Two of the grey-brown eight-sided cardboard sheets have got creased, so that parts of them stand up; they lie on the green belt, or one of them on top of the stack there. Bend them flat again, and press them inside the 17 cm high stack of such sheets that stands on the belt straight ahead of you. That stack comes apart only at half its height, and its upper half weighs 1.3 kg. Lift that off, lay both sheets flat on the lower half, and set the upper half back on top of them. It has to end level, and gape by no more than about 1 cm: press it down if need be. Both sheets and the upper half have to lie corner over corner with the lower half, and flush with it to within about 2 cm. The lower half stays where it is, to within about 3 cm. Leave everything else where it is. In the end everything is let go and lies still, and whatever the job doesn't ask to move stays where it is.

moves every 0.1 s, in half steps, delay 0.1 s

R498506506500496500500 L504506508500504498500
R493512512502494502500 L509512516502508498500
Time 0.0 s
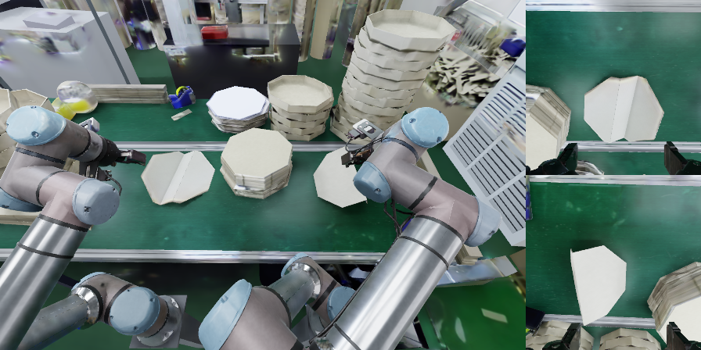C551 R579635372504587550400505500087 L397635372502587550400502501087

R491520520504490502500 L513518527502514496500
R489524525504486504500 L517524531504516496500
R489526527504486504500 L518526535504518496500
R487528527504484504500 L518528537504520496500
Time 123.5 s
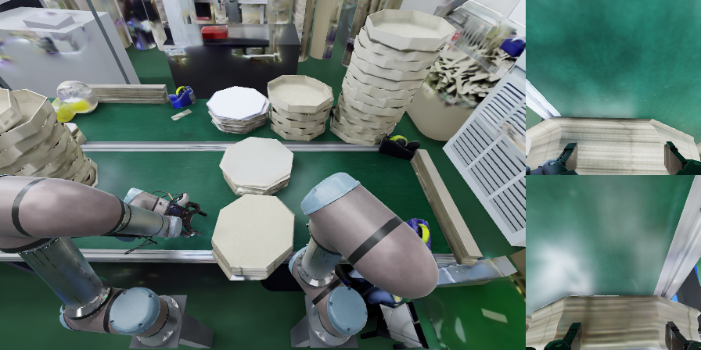C551 R547727351417555510488500401085 L441727363582556491511500599087

R502506496 L498502492
R502504496 L498500494
L498500496
hold
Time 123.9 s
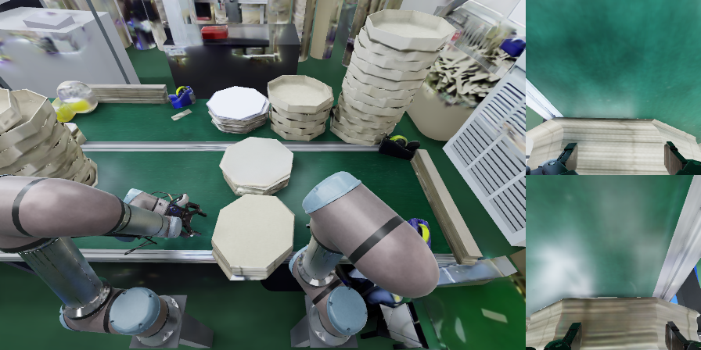C551 R547728351417555510488500401085 L441727363583555490511500599087

hold
hold
R492502502 L508502498
R484504503 L516504497
R476506505 L522506497
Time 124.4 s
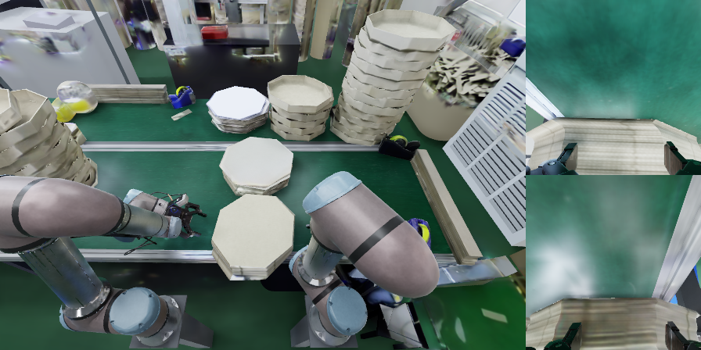C551 R547728350417555510488500401085 L441727362583555490511500599087

R472506507 L526508497
R472506507 L526510497
R474504507 L526508497
R476504507 L524508497
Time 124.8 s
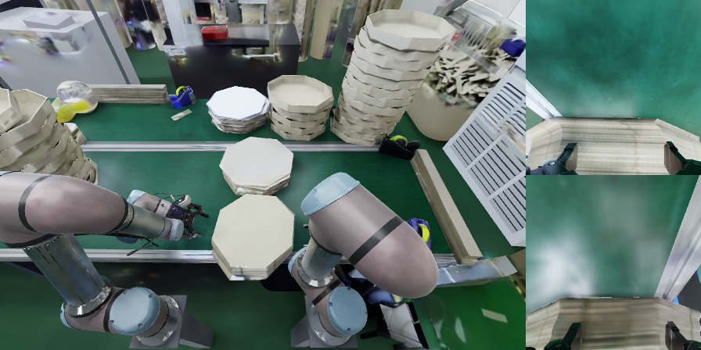C551 R544729351417555510488501401085 L444728362583555490511500599087

R478504505 L522508499
R480504505 L520506499
R482502505 L518506499
R482502503 L516504499
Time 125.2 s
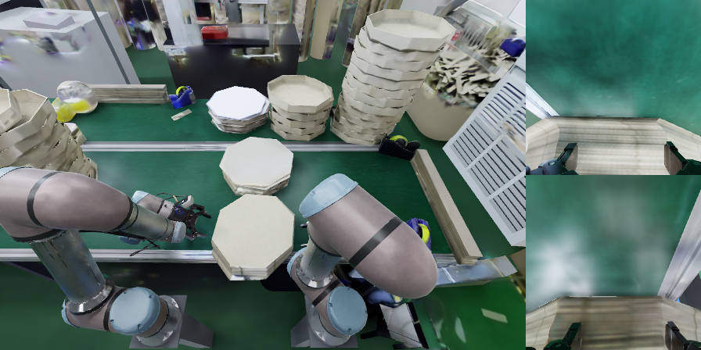C551 R541729352417555510488501401085 L447729362583555490511500599087

R484502503 L516504499
R486502503 L514504499
R486502503 L514504499
R488500503 L512504499
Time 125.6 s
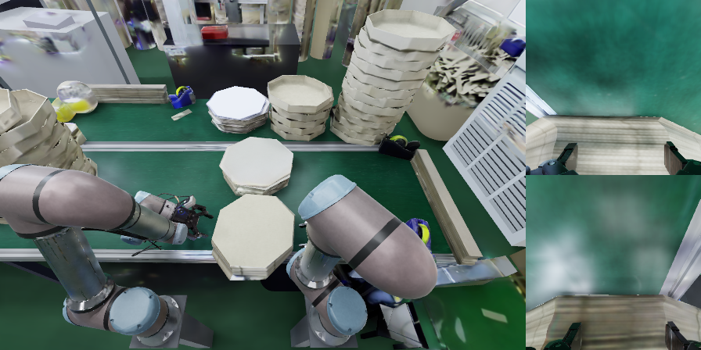C551 R539729352417555510488501401085 L448729362583555490511500599087

R488500503 L510504500
R490500504 L510504500
R490500502 L508502500
R492500502 L508502500
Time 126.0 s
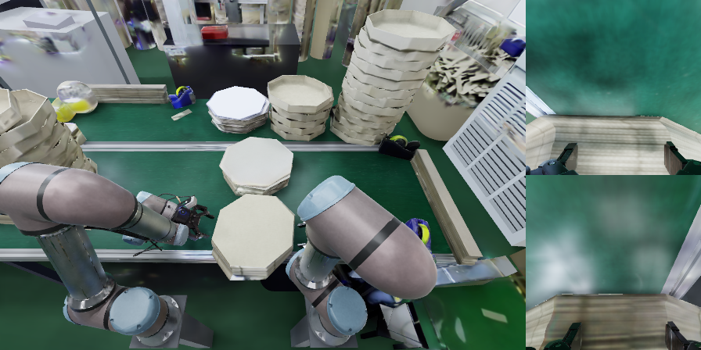C551 R538730352417555510488501401085 L450730362583555490511500599087

R492500502 L508502498
R492500502 L510502498
R490500502 L510502498
R490500502 L510502498
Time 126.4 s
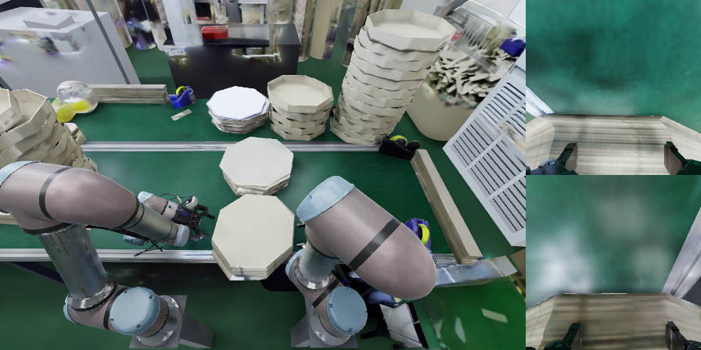C551 R537730352417555510488501401085 L451730361583555490511500599087

R490500502 L508502500
R492500502 L508500500
R492500502 L506500500
R494500502 L506500500
